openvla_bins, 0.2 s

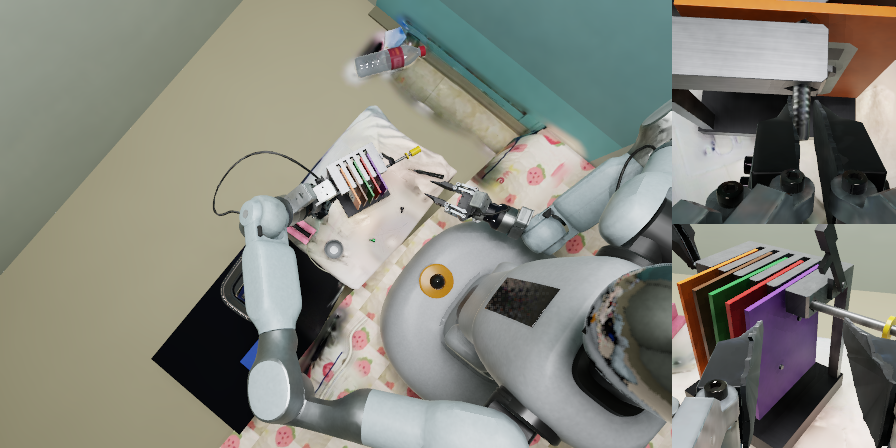R 249 -92 1080, -89 -40 21, 43 -90 10, 34. L 1 -82 1130, 52 -23 82, 51 85 -9, 8. Camera 1286, 0 -10 -99

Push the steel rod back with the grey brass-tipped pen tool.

127 120 128 128 133 113 97 128 128 128 128 128 128 61
